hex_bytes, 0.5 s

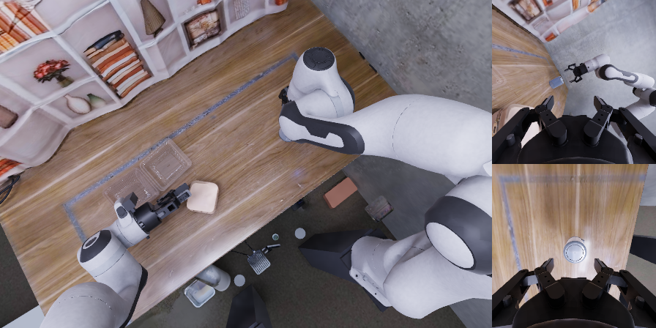R 155 893 394, -1 100 1, 59 2 -81, 85. L -173 845 145, 81 0 59, 27 -89 -37, 85. Camera 1042, 0 97 25, 100 0 0

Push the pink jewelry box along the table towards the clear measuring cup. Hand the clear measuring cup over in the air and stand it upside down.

80280476580080080000B800800800800800800011
